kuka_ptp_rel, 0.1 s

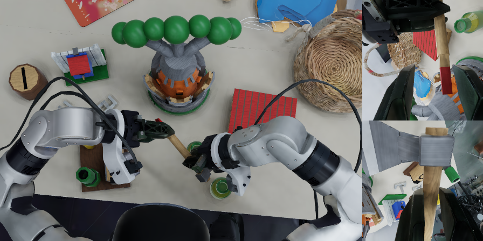R joints -90 -67 58 -15 -55 -67 3, 210 -20 157, -6 63 -78, -79 45 42, 14. L joints -64 65 -25 -14 -8 -37 -70, 240 31 213, 12 -77 -63, -3 63 -78, 37. Camera 96 -14 917, 24 2 -97, 7 -100 0

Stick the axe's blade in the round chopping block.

R: PTP_REL {A1 0.33, A2 -0.10, A3 -0.42, A4 -0.16, A5 -0.17, A6 0.05, A7 -0.19}
R: GRIP(0.0)
L: GRIP(38.0)
